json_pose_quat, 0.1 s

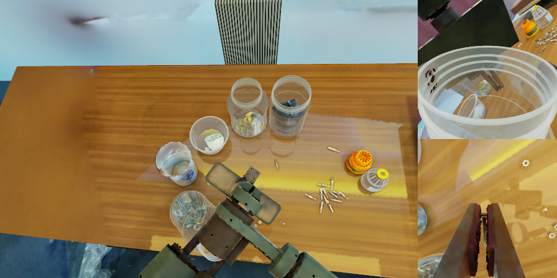R 487 38 87, 27 13 -95, -43 -87 -25, 3. L 354 64 167, 85 -53 -6, -39 -54 -74, 71. Camera 325 -27 800, 36 21 -91, 16 -97 -16
{"right": {"position": [0.487, 0.038, 0.087], "rotation": [0.100, -0.959, 0.239, -0.118], "gripper": 0.003}, "left": {"position": [0.354, 0.064, 0.167], "rotation": [0.095, -0.556, 0.469, -0.679], "gripper": 0.071}}

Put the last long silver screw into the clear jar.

{"right": {"position": [0.481, 0.037, 0.144], "rotation": [0.148, -0.953, 0.239, -0.116], "gripper": 0.000}, "left": {"position": [0.353, 0.064, 0.167], "gripper": 0.058}}
